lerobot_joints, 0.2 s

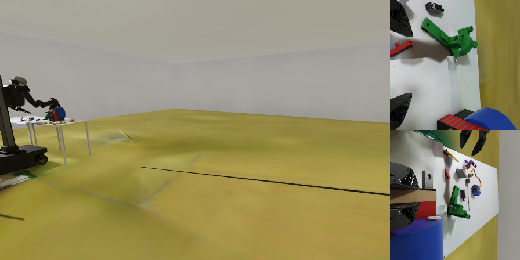R joints -16 -33 16 -102 -7 22 75, 435 -90 223, 7 86 -50, 100 -8 0, 20. L joints 60 13 5 -145 11 25 3, 272 239 147, 82 -9 -56, -11 -99 -1, 92. Camera -1644 -3842 562, 90 38 -21, 39 -92 0
{"right_j1.pos": -15.7, "right_j2.pos": -33.1, "right_j3.pos": 15.5, "right_j4.pos": -101.7, "right_j5.pos": -6.9, "right_j6.pos": 21.6, "right_j7.pos": 75.2, "right_grip.pos": 22, "left_j1.pos": 59.7, "left_j2.pos": 12.8, "left_j3.pos": 5.0, "left_j4.pos": -144.6, "left_j5.pos": 11.4, "left_j6.pos": 24.7, "left_j7.pos": 2.7, "left_grip.pos": 100}

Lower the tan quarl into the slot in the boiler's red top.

{"right_j1.pos": -15.5, "right_j2.pos": -32.8, "right_j3.pos": 16.0, "right_j4.pos": -100.2, "right_j5.pos": -6.5, "right_j6.pos": 20.2, "right_j7.pos": 74.9, "right_grip.pos": 16, "left_j1.pos": 59.7, "left_j2.pos": 12.8, "left_j3.pos": 5.0, "left_j4.pos": -144.6, "left_j5.pos": 11.4, "left_j6.pos": 24.7, "left_j7.pos": 2.7, "left_grip.pos": 100}
